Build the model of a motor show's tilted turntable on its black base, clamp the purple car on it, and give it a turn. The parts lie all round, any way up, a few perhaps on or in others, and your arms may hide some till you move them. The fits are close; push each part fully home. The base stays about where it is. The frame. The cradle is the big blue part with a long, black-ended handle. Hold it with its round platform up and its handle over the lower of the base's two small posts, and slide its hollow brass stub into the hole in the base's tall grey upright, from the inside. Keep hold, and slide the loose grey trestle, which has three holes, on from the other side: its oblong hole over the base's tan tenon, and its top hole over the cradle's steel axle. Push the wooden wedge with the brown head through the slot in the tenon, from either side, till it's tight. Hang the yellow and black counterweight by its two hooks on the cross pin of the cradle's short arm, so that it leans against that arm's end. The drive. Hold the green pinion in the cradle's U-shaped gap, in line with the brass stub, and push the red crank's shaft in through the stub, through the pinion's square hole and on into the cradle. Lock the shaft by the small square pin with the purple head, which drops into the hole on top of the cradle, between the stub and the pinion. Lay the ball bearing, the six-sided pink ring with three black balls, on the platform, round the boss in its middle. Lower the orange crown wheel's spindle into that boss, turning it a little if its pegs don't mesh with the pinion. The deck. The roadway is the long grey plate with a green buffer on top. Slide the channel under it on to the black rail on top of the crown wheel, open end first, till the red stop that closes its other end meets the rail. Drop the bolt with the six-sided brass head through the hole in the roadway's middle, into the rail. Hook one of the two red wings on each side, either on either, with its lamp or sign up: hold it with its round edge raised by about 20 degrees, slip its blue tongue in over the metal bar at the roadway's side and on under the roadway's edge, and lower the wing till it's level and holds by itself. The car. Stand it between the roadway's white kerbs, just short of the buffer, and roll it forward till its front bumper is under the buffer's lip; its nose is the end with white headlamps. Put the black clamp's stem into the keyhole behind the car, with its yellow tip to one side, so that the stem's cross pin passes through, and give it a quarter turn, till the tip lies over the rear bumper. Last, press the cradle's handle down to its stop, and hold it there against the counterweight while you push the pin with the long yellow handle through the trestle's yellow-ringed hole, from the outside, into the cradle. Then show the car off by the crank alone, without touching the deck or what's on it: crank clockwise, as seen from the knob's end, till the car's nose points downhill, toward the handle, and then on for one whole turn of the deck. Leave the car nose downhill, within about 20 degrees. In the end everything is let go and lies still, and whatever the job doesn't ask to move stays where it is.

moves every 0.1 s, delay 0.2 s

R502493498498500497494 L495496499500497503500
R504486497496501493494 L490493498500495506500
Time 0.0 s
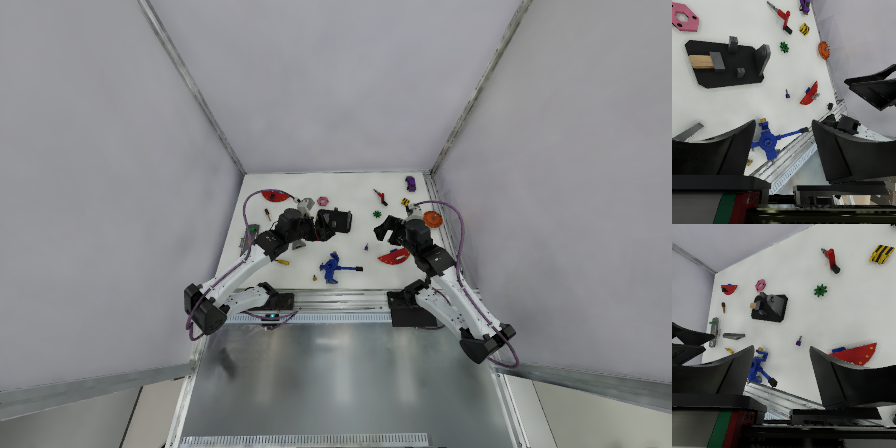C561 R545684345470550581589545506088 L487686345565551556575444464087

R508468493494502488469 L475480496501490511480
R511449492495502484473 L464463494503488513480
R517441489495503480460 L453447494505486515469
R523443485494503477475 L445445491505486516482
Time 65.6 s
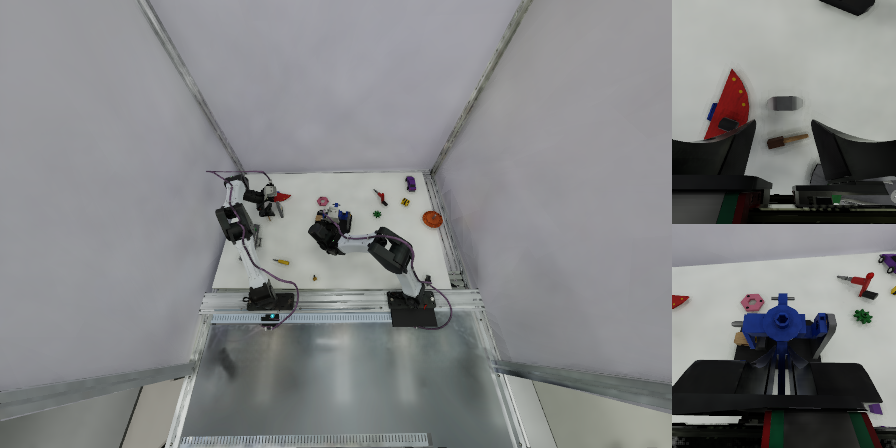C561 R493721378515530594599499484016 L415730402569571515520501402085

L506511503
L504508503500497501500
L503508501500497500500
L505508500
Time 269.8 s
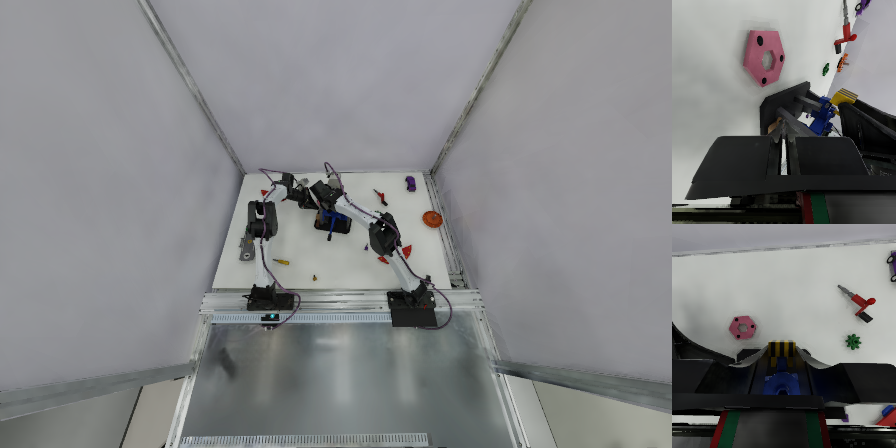C561 R497713406522559577597489480040 L472730403579560512560420501000

R500522499492500501490
R500522498492500502490
R499522499492500503490
R498524499492500506490
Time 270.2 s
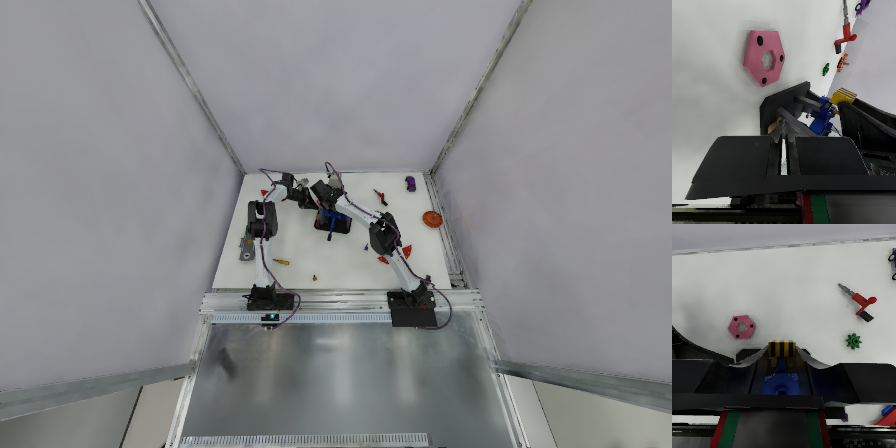C561 R498713406522560577597489480040 L472730403579560512560420501000

R497524499491499509490
R497524498490499510490
R497523498490499511490
R496520497492499509490
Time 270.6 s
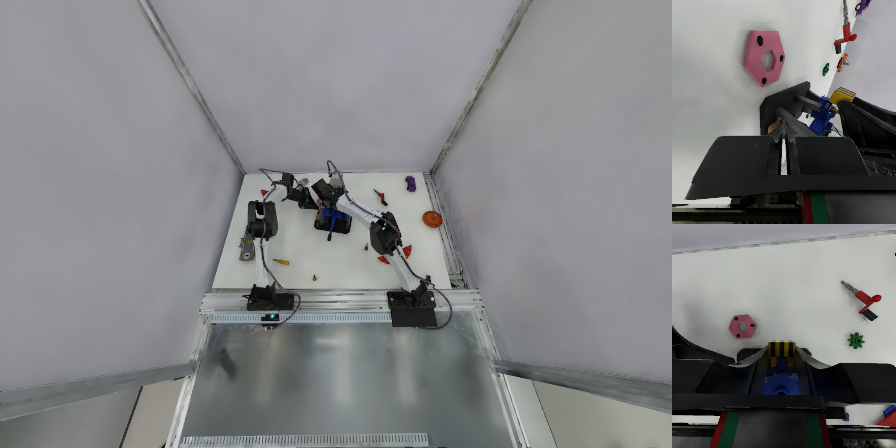C561 R498714406520563575598492480040 L472730403579560512560420501000

R494517497493499508490
R494516496494499506490
R494516496494499505490
R494516496494499505490
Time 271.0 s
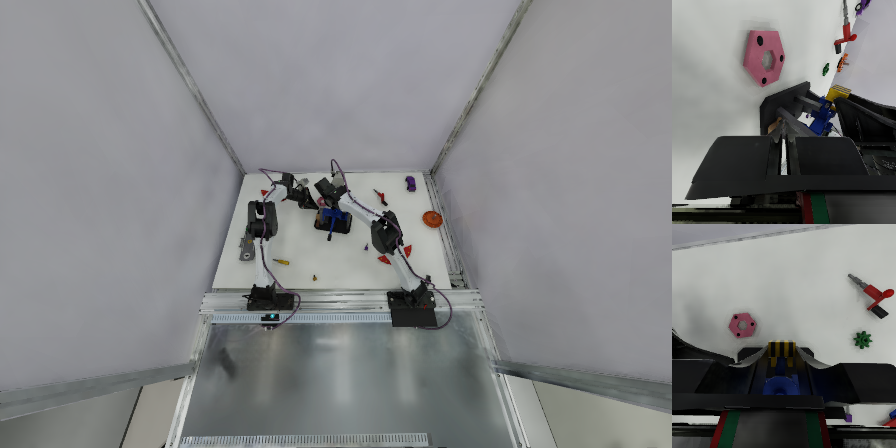C561 R499716407517567573598496480040 L472730403579560512560420501000

R494516496494499505490
R495515496495499504490
R495514495495499503490
R499512497497500500490
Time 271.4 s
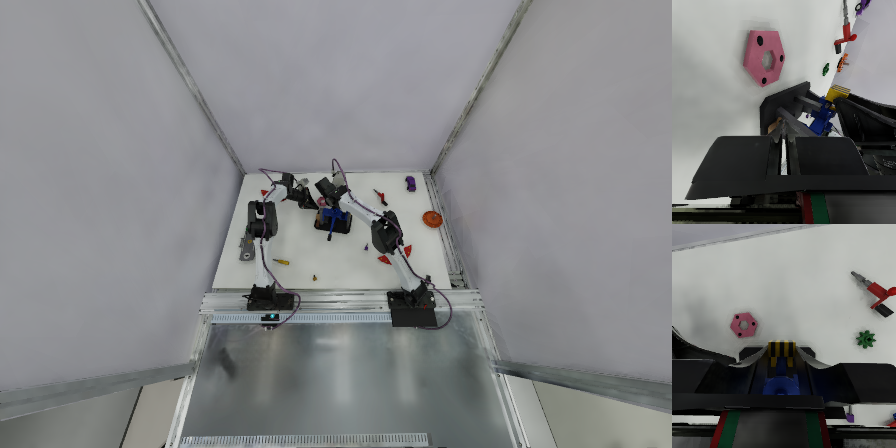C561 R498716407515568572598499480040 L472730403579560512560420501000

R500510498
R500509498
R500508498
R501508499
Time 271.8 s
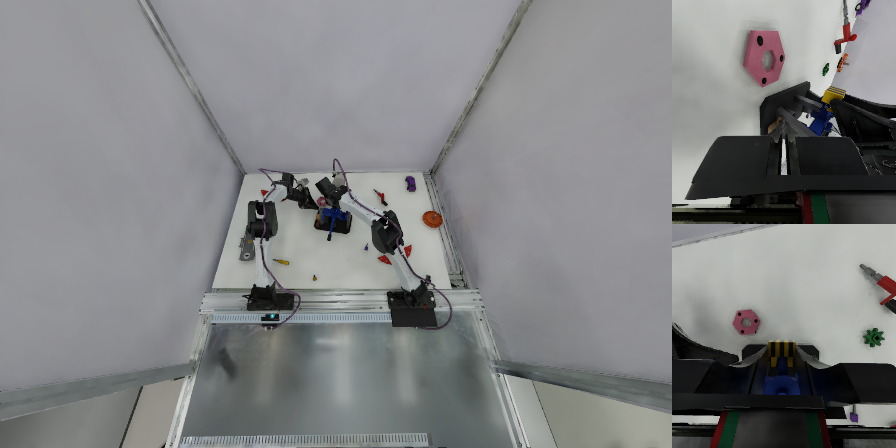C561 R497717406513570570598502480040 L472730403579560512560420501000

R502508499
R502506499
R502503499
R502503499
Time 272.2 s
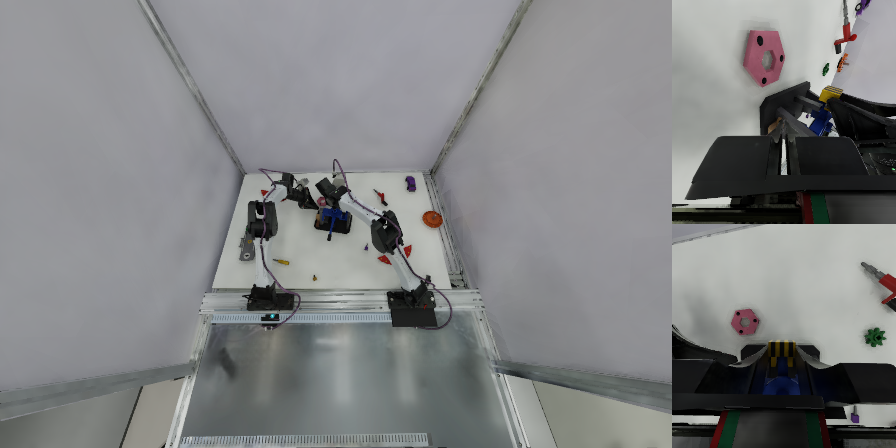C561 R497719406513570570598501480040 L472730403579560512560420501000

R502503499
R502503499
R502503499
R502503500
R502503500
R502503500
R502502500
R502503499
R501502499498499498490
R499501499497499498490
R500502499497499498490
R501502499
R502502499
R503503498
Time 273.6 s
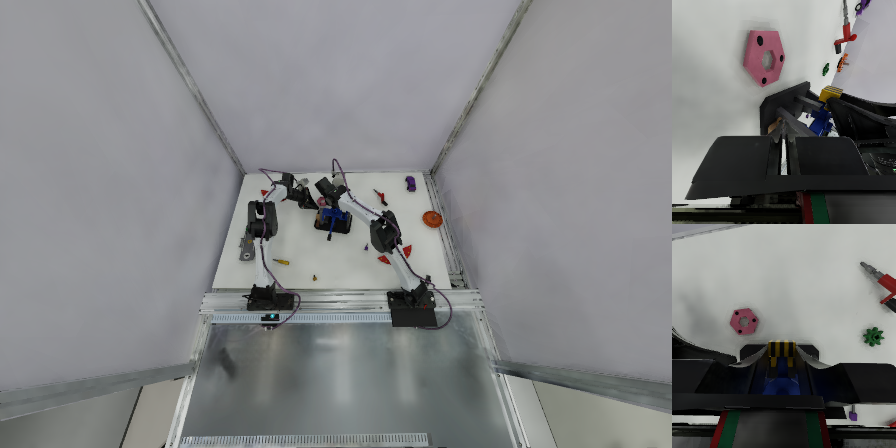C561 R497719406514571569598500480040 L472730403579560512560420501000

R503504497
R503504497
R503505497
R502505497
R500505497
R499505498
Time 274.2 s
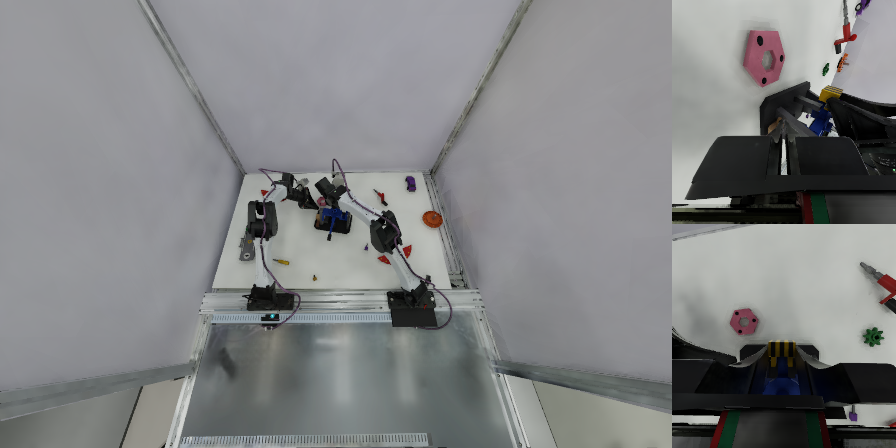C561 R497719406514571569598500480040 L472730403579560512560420501000

R499505498
R500504498
R500504498
R500504498
R500504498
R500504498
R500504498
R500504498
R500504498
R500504498
R500504498
R500504498
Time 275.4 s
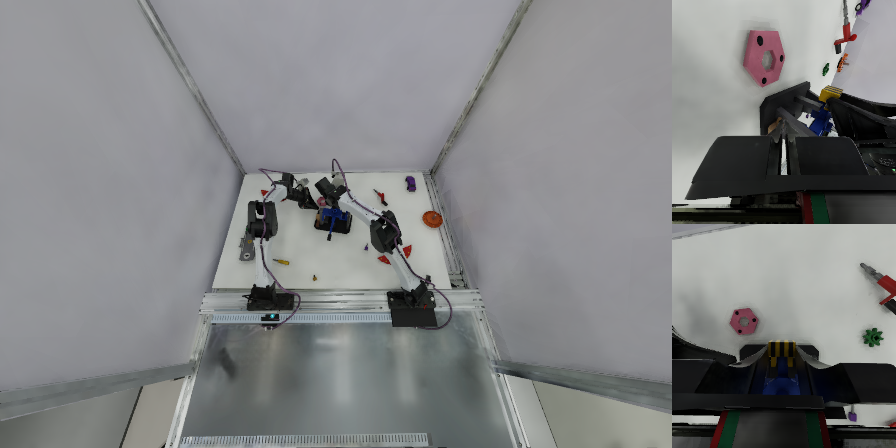C561 R497719406514571569598499481040 L472730403579560512560420501000

R500504498
R500504498
R500504498
R499502498
R498501498
R499502498
R500502498
R502503498
R503504498
R504505497
R505505497
R504506497
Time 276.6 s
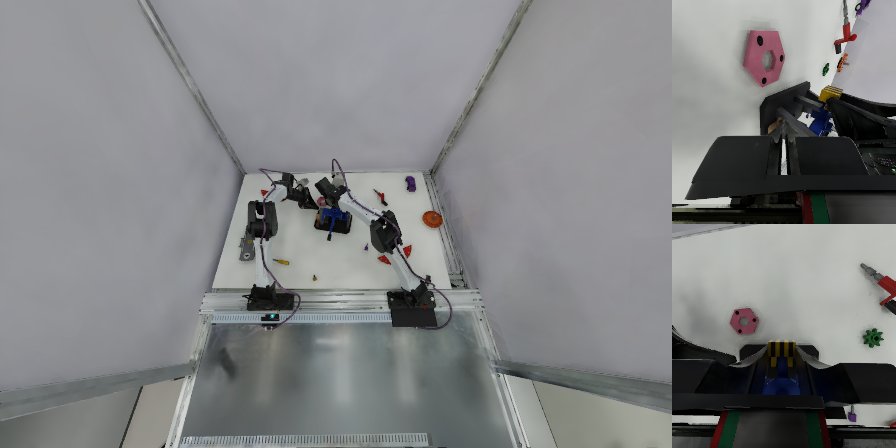C561 R497719406514571569598500481040 L472730403579560512560420501000

R503506497497500499490
R501506498497500499490
R499506498497500499490
R500506498497500499490
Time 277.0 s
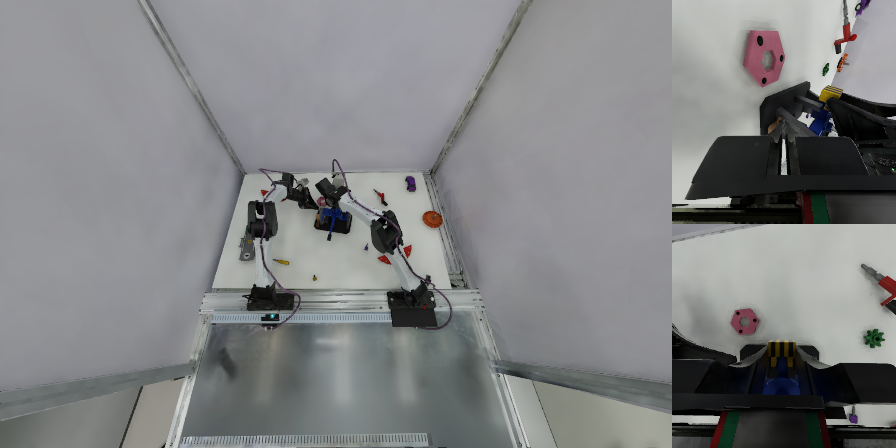C561 R497719406513570570598500481040 L472730403579560512560420501000

R501506499497500499490
R501506499497500500490
R501506499497500500490
R500506498497500499490
R501506499
R501506499
R501506499
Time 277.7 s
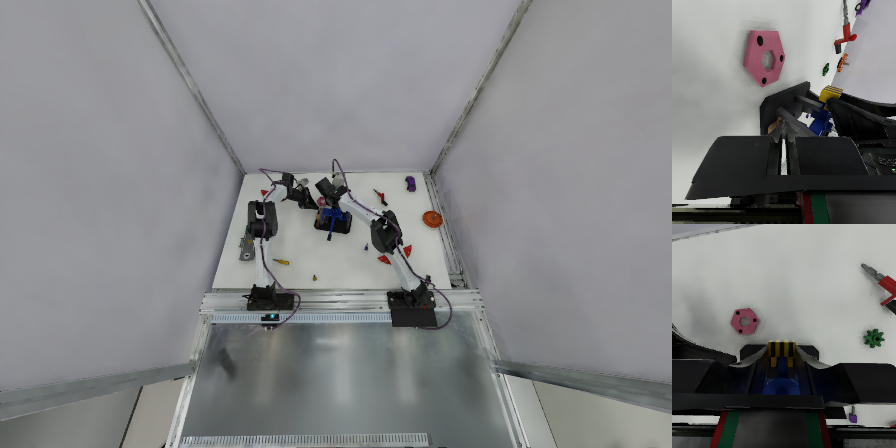C561 R497719406513571570598500481040 L472730403579560512560420501000

R501506498
R501505498
R501505499
R501505499
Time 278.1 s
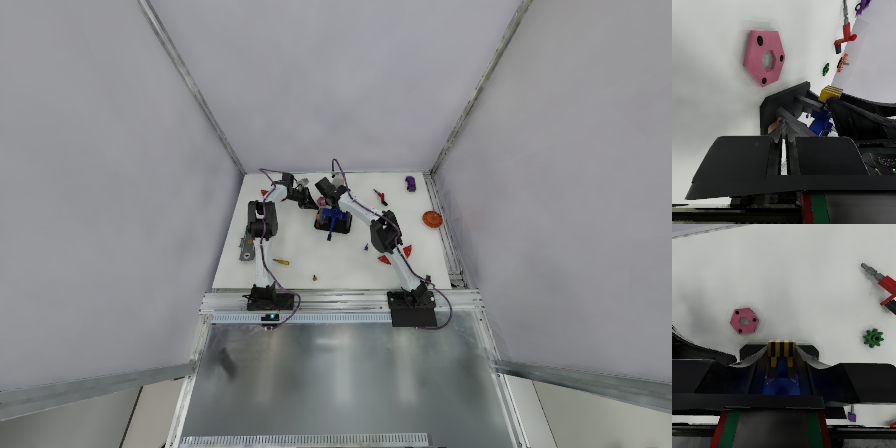C561 R497719406513571569598500481040 L472730403579560512560420501000

R501505499
R501505499
R501505499
R500499499499500500490
R500494500500500500490
R500491500
R500490499
R499487499
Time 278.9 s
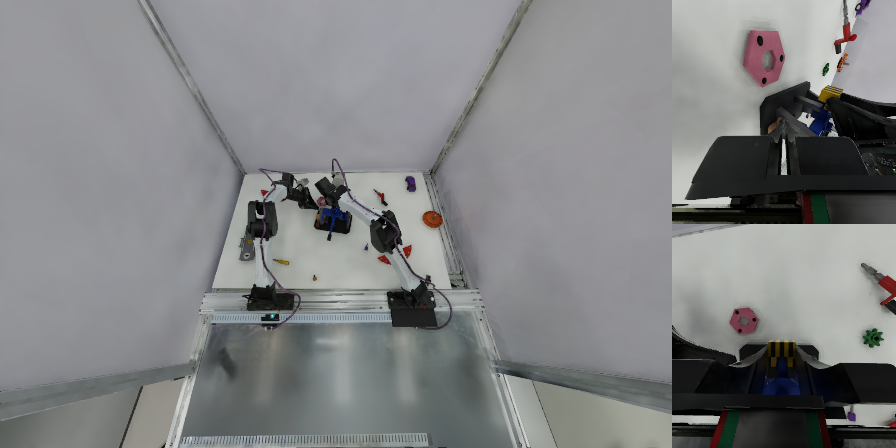C561 R497719406513571569598499482040 L472730403579560512560420501000

R499485499
R499485499
R499485499
R499485499
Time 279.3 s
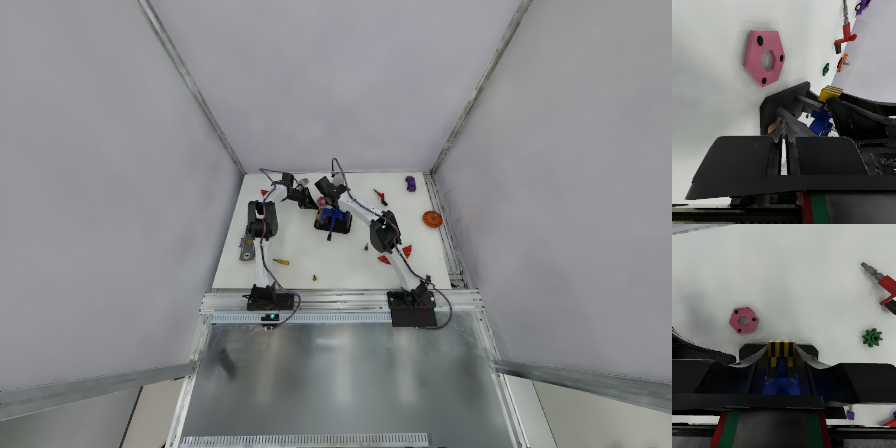C561 R497719406514572568598498482040 L472730403579560512560420501000

R499485499
R499485499
R499486500503500501490
R499486501503500501490
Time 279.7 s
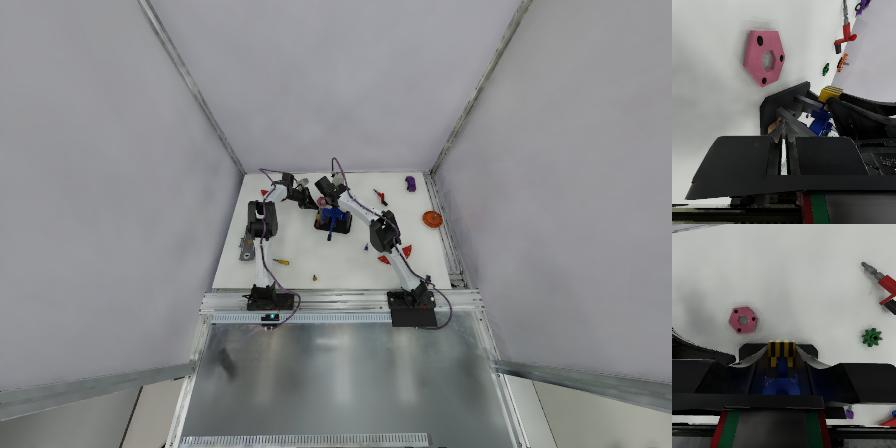C561 R497719406514573567598498482040 L472730403579560512560420501000

R500486502503500501490
R500486501503500501490
R500486501503500501490
R500486501503500501490
R501487501
R501487501
R501487501
R501488501
R500489501
R499492501
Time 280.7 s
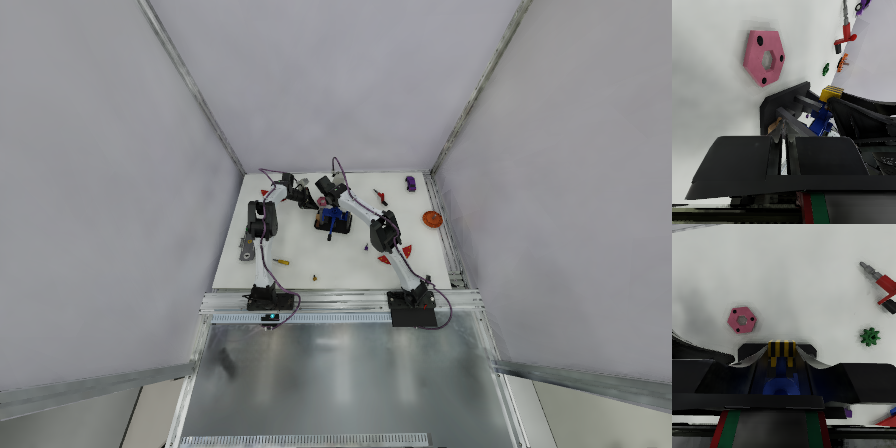C561 R498718406514573567598498481040 L472730403579560512560420501000

R499496501
R498501501
R497505501
R497507501
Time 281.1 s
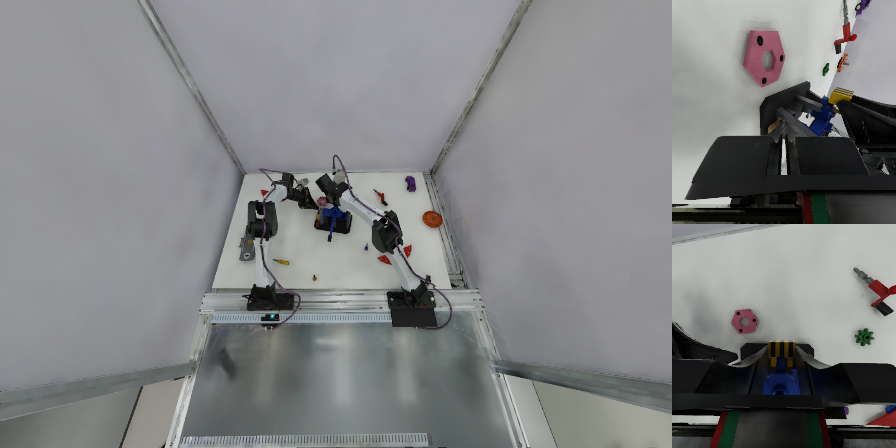C561 R498714406514572568598499482040 L472730403579560512560420501000

R497507501
R497506501
R497505502
R497504502
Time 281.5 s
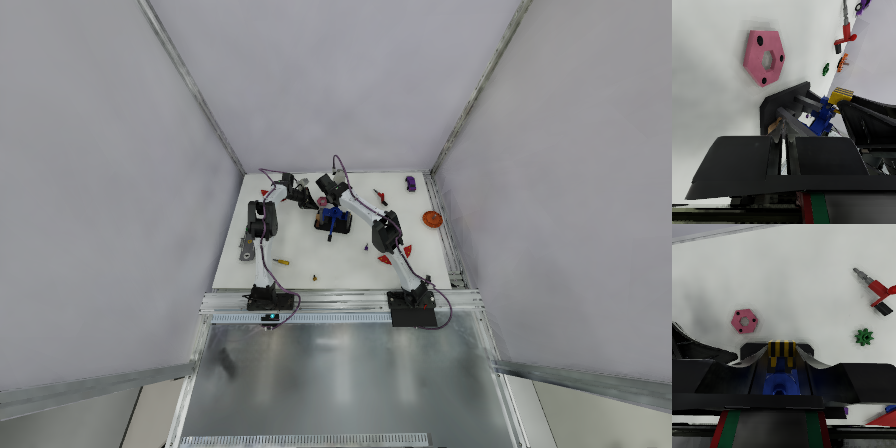C561 R499715406514572568598499482040 L472730403579560512560420501000

R497504502
R497504502
R499502501502500499490
R501500501503500497490
R500501501506501494490
R499499501509501492490
R499498501510501491490
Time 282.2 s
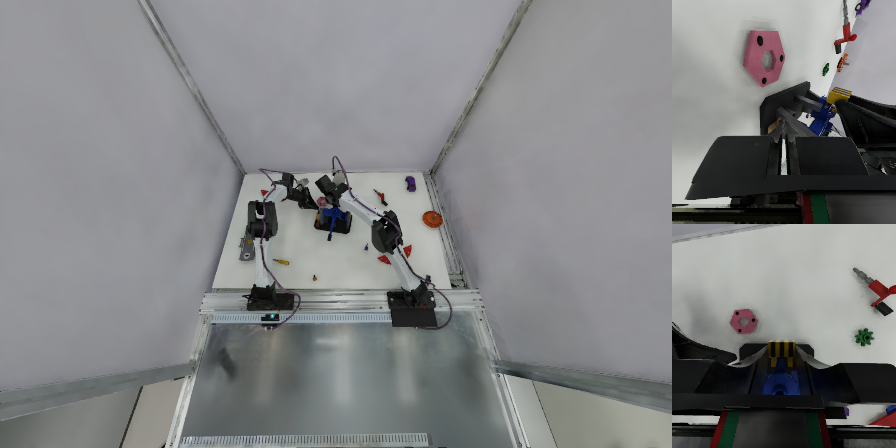C561 R498715406515571569598498481040 L472730403579560512560420501000

R499498502511501491490
R500496502507500494490
R501494502505500496490
R502493502503500498490
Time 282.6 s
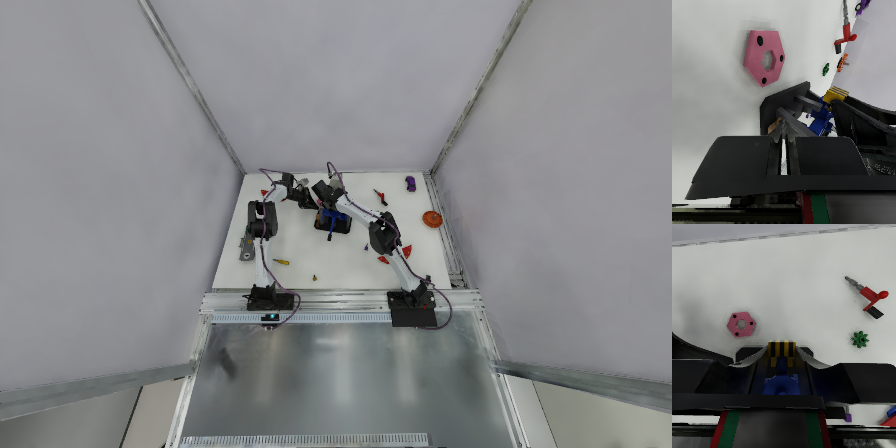C561 R498717406521563575598491480040 L472730403579560512560420501000

R502494501
R502494501
R502494502
R502493501
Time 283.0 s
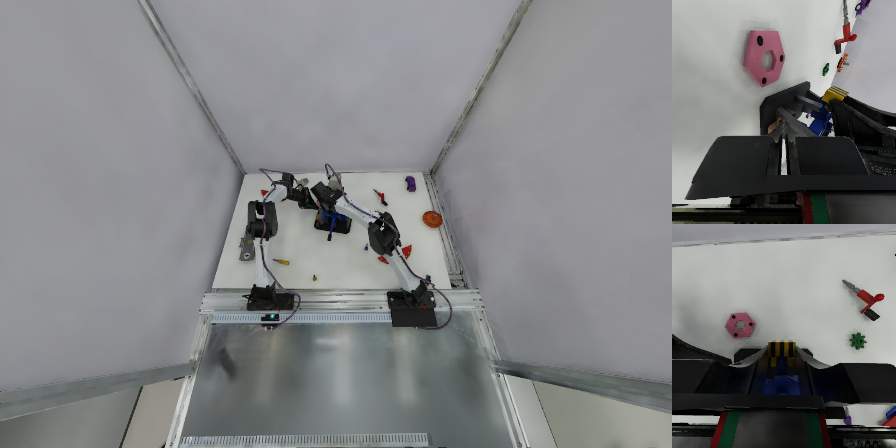C561 R497717406522561576598489481040 L472730403579560512560420501000

R502493501
R502494501
R502494501
R502493501
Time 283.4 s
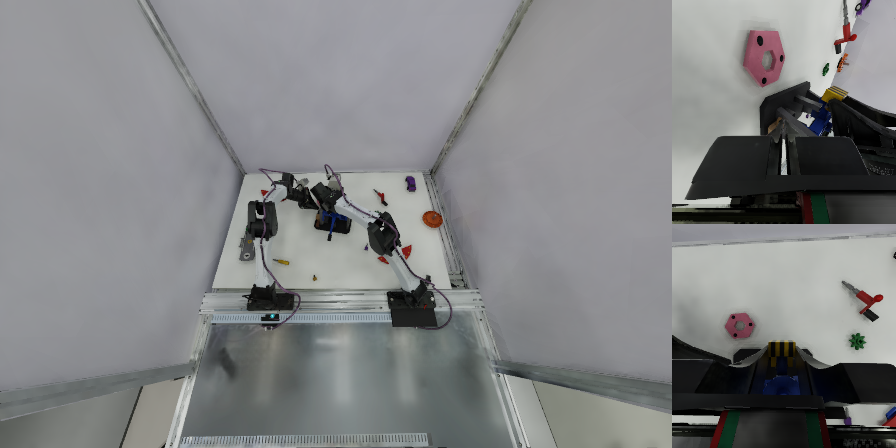C561 R497717406522561576597488481040 L472730403579560512560420501000

R501494501
R501494501
R501496501
R501498501
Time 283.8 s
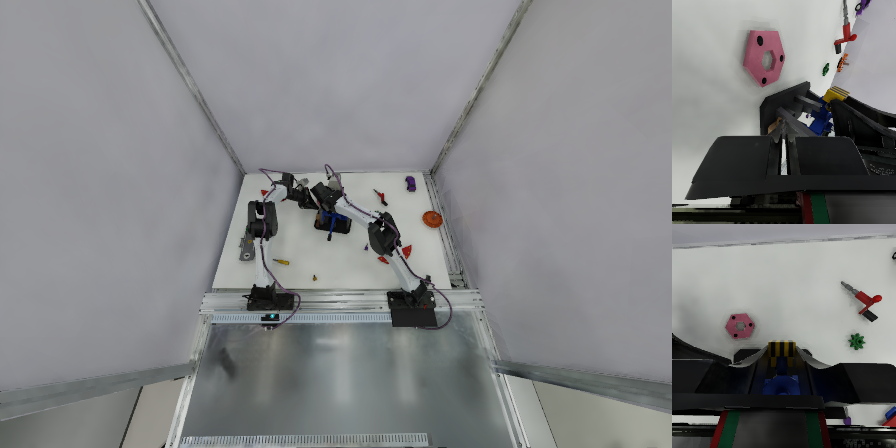C561 R497716406522560577597489481040 L472730403579560512560420501000

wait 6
R501501501499500501490
R500502502498500502490
R500504502
R498506501
R497508500498500502490
R497510500498500502490
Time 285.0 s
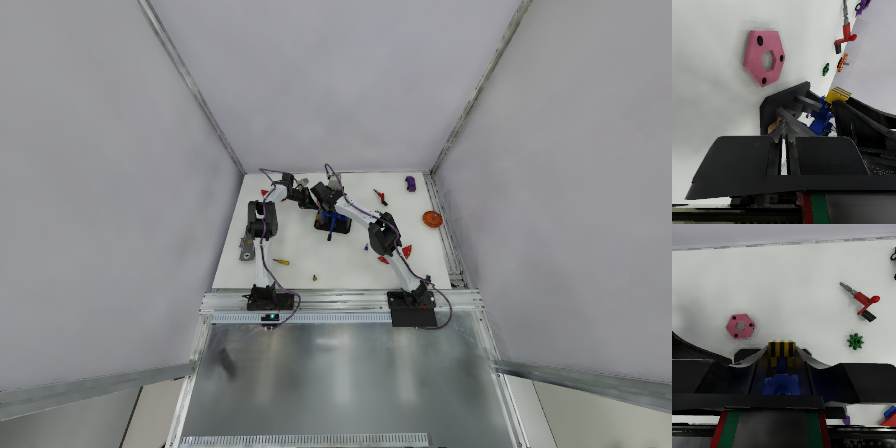C561 R498715406522560577597489481040 L472730403579560512560420501000

R497511500497500502490
R497511500497500502490
R497512500496500502490
R498512500496500503490
R498513500496500503490
R498514500495500503490
R499514500495500503490
R498514500495500504490
R497515500494499508490
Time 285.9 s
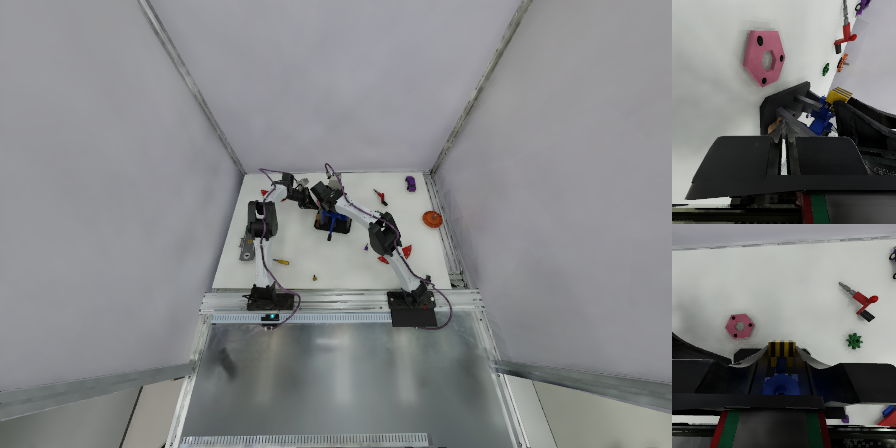C561 R498715406523560576597488480040 L472730403579560512560420501000

R496515500494499511490
R495516500492499513490
R495516500491499514490
R495517499492499511490
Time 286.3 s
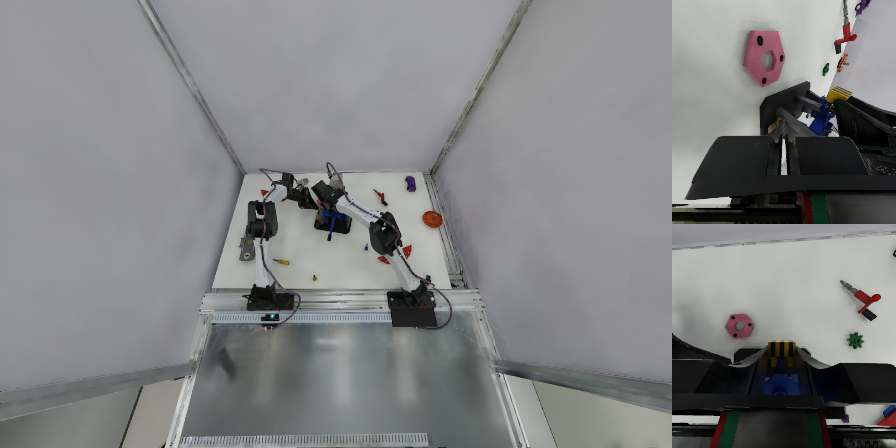C561 R498715406521562575598491480040 L472730403579560512560420501000

R494516498493499509490
R494516497494499507490
R494516496495499506490
R494515496495499505490
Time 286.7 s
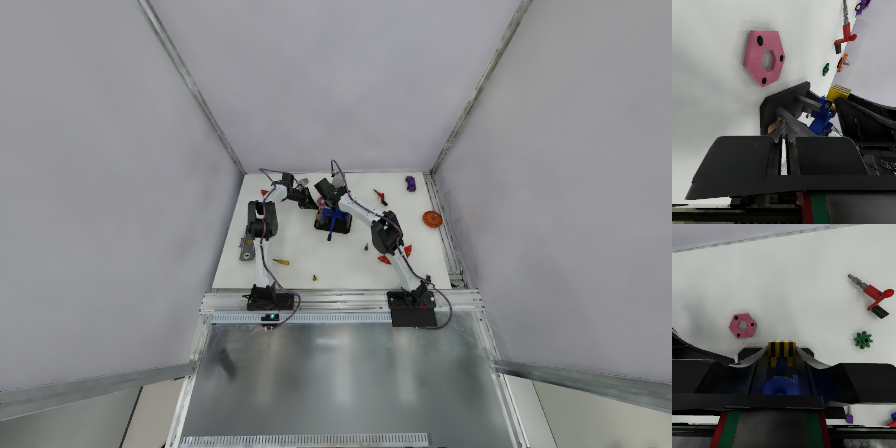C561 R499716407517566573598497480040 L472730403579560512560420501000

R494515496495499505490
R495515496495499505490
R495515496495498504490
R496513496496499502490
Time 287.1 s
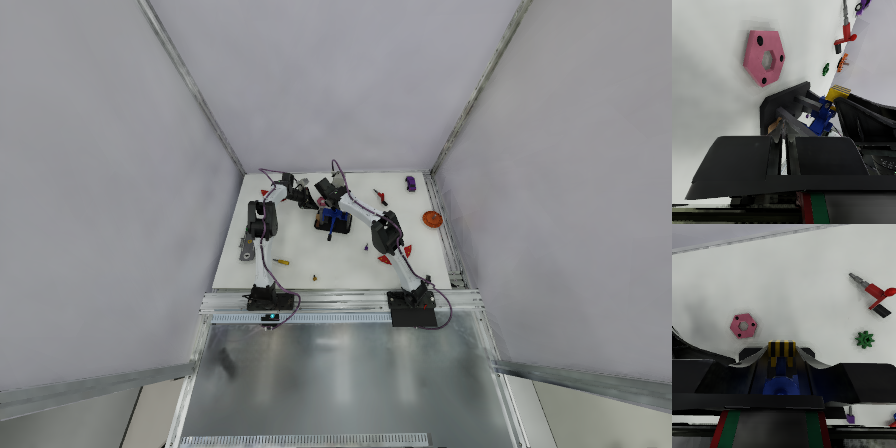C561 R498716407516567573598498480040 L472730403579560512560420501000

R497508499
R497505499
R498505499
R499505500
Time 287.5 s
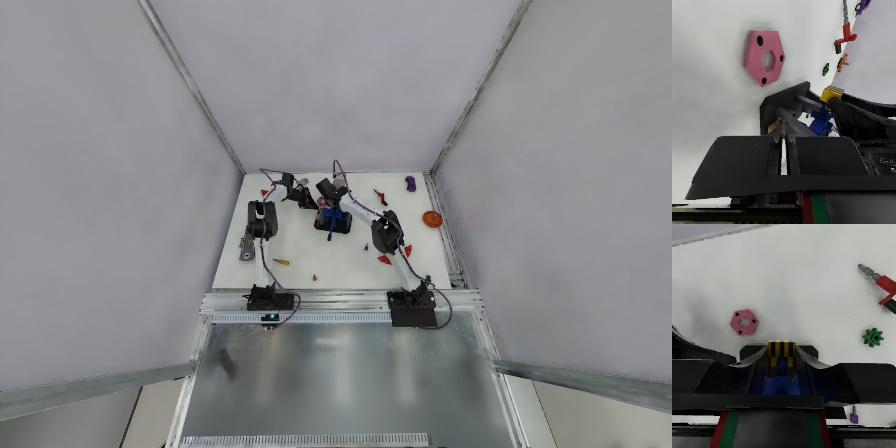C561 R498718406514569571598501480040 L472730403579560512560420501000

R500505500
R500505500
R500504500
R500504500
R500503501
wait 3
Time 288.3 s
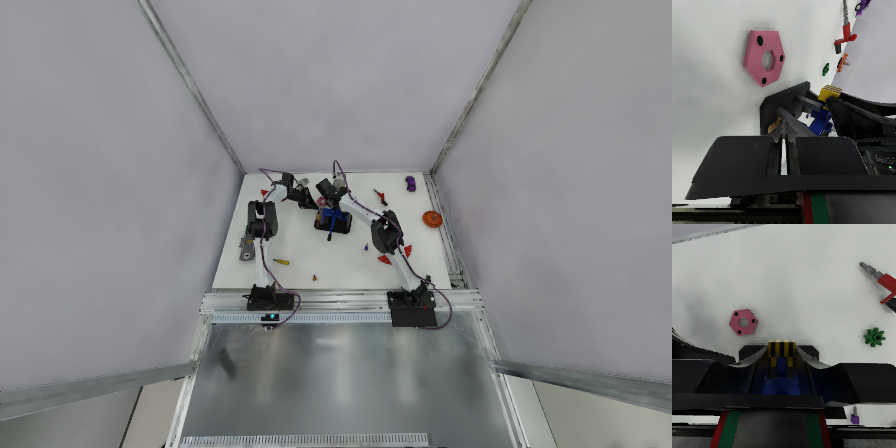C561 R498719406514570570598501480040 L472730403579560512560420501000

hold
R499501500499499500490
R498501500
R498501499
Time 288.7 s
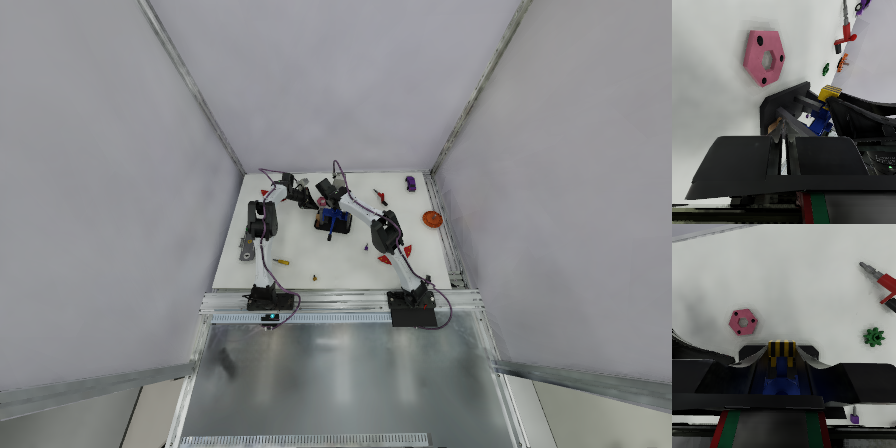C561 R498719406514570570598500480040 L472730403579560512560420501000

R499501499
R500502499
R502502499
R502502499
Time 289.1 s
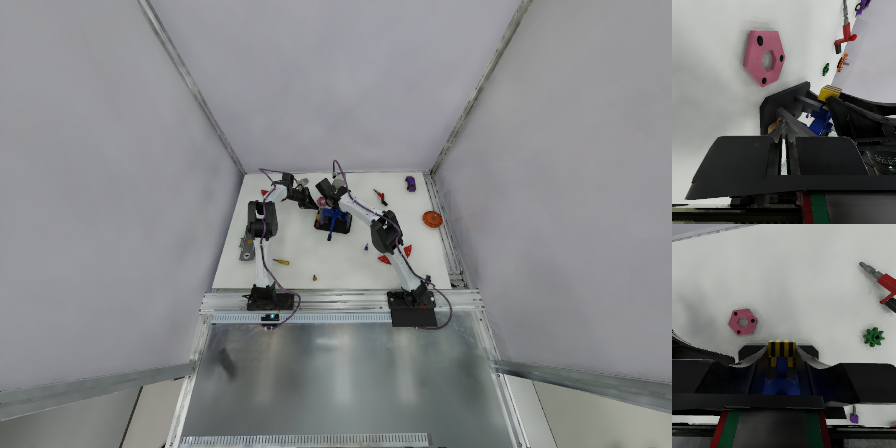C561 R498719406514570570598500480040 L472730403579560512560420501000

R502502498
R501502498
R500502498
R499502498
R497502498
R499502499
R500502499
R500502500
R500502499
R500502499
R499502499
R499502499
R499502499
R499502499
R499502499
R499502499
R499502499
R499502498
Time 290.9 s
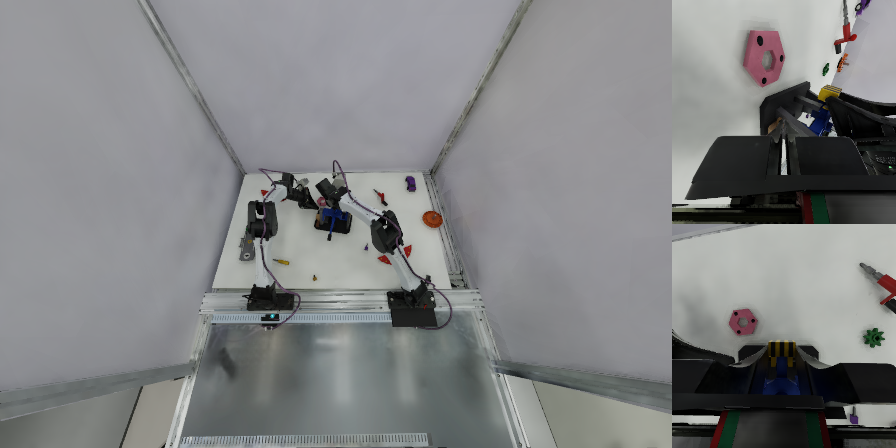C561 R498720406514570570598500480040 L472730403579560512560420501000

R499502498
R500502499
R500501499
R501499500500500500490
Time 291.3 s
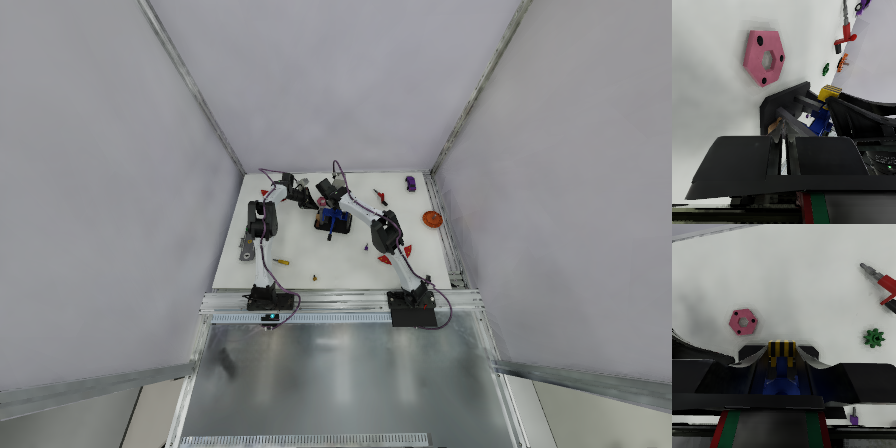C561 R498719406514570570598500481040 L472730403579560512560420501000

R500499500500500500531
R501499500500500500531
R501499500500500500529
R504498500
R504494502502501498500
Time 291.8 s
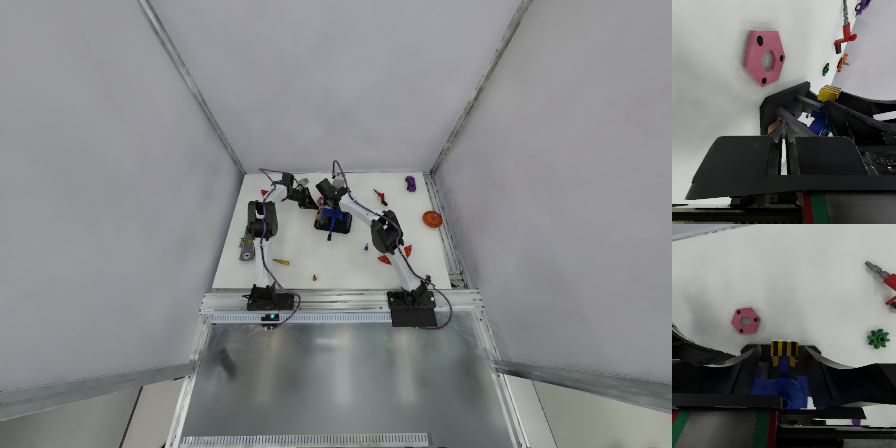C561 R497720406511571570598502482068 L472730403579560512560420501000

R504493503502502498500
R504493502502502498500
R503489498502502498500
R503485494502502498500
R502480489502502498500
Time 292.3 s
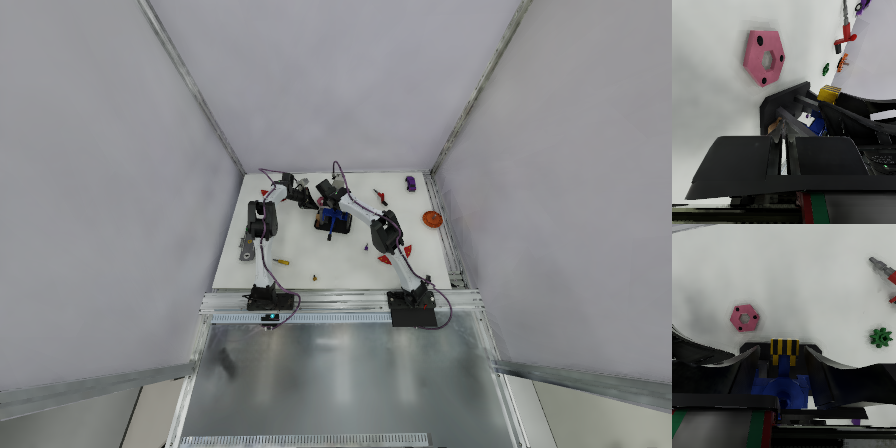C561 R497721405511572569598502483070 L472730403579560512560420501000

R501474484502502499500
R501461478502499500500
R503449475501497500500
R506454480
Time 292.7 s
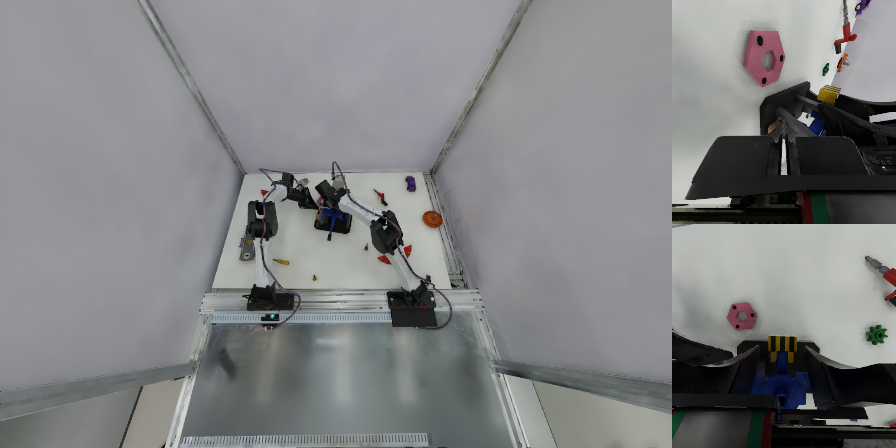C561 R497720403513572569598500482070 L472730403579560512560420501000

R512455480500496500500
R516461477498494499500
R520460472497492498500
R523460467496491499500 L502500503502501500500
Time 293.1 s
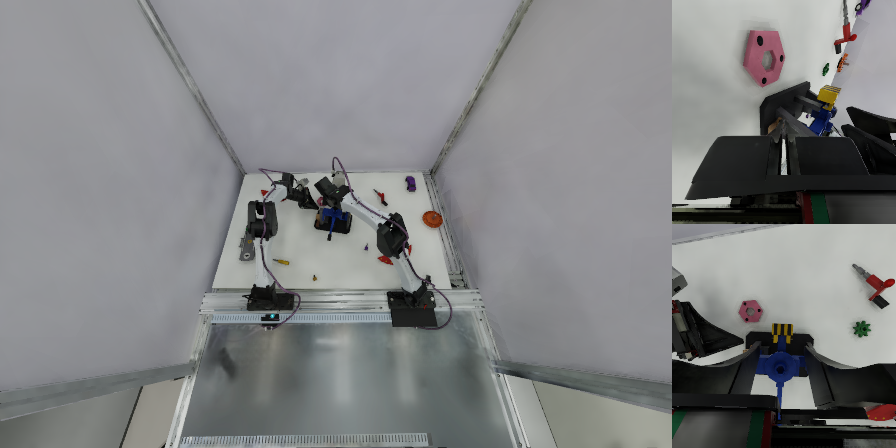C561 R497708398510570570599502485070 L472730403579560512560420501000

R524460466497490499500 L504499507505501499500
R524464465496489499500 L506498510508502499500
R524468464496489499500 L512491514512503498500
R525472464496489499500 L519485516514504498500
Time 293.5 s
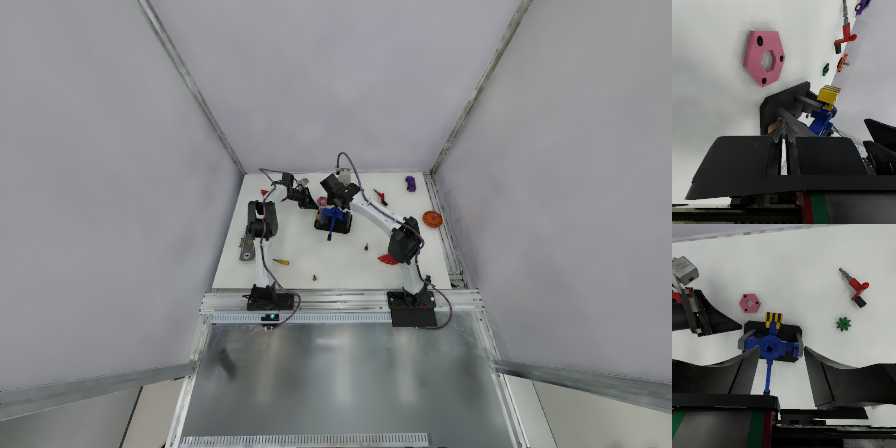C561 R503696390505571570600502491070 L472730403579559512560420501000

R527475463495489498500 L525479517517505497500
R529477463496489498500 L531471517518506496500
R529478463496489498500 L533464518520505495500
R530481462496489498500 L534456519520505495500
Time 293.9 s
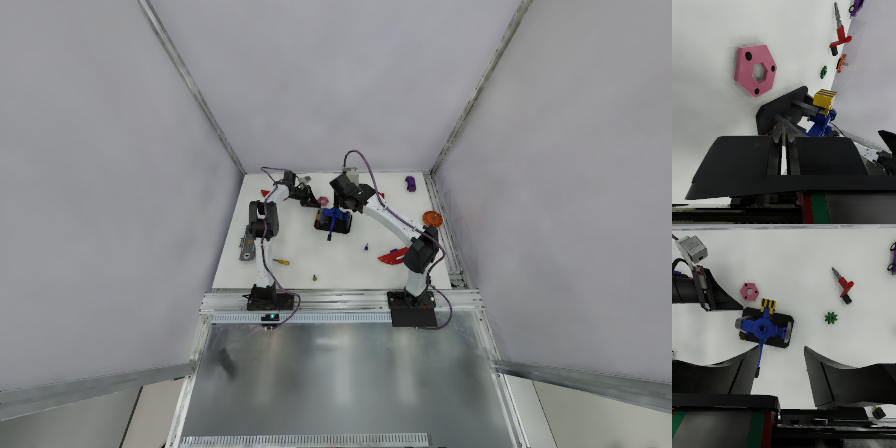C561 R510686381498572569600502500070 L476729406580558515559420493000

R530483461496488498500 L534450517520504494514
R530486461496488498500 L534444516520504493508
R530488460496488498500 L534441514520504493506
R529491460497487498500 L535438513520504493500
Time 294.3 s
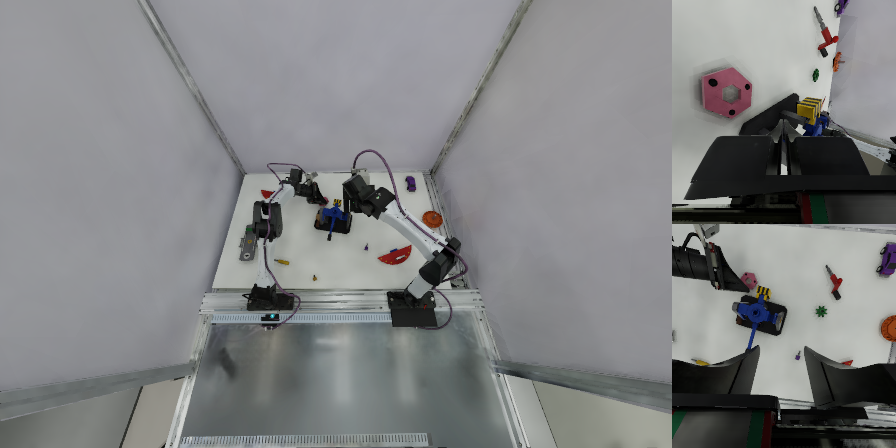C561 R518678370492572569600503509070 L485725408583554518556420480005

R528494459497487498500 L536437511520504492505
R528496459497486498500 L536437508520504492506
R519499471496489498500 L527447507516503493505
R515505475497489498500 L527446506516502493506
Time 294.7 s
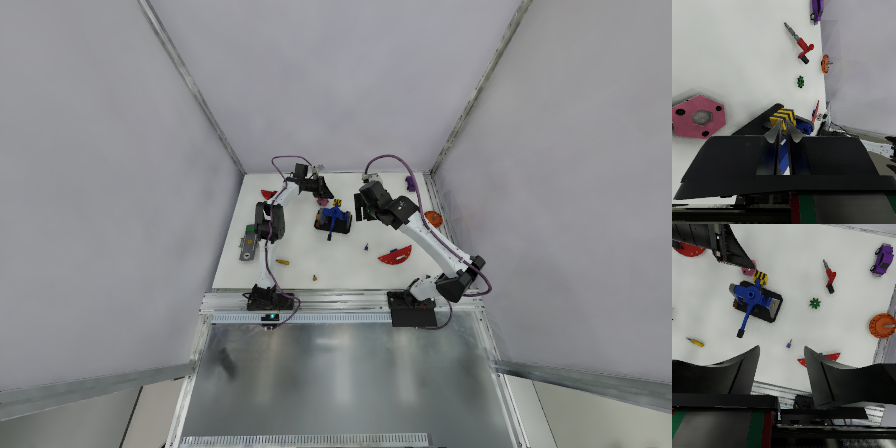C561 R528673359485572568598503519070 L494714410586547521552421467008

R512512476497488498500 L528443505516502492506
R514517473496487497500 L531439503518503492505
R510510479498489499500 L527444503516503493500
R504503488499492500500 L529440502517503492506
